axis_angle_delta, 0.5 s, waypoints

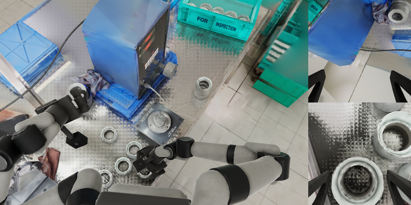R 182 30 35, -36 47 -80, 78 62 1, 80. L 281 238 446, 78 -4 -62, -29 86 -42, 89. Camera -38 -20 1115, 44 3 -90, 7 -100 1

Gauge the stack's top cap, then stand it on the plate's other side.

right position: 3.0 -3.8 7.0; rotation: 0.01 0.06 -1.00 5.4; gripper: 9.0
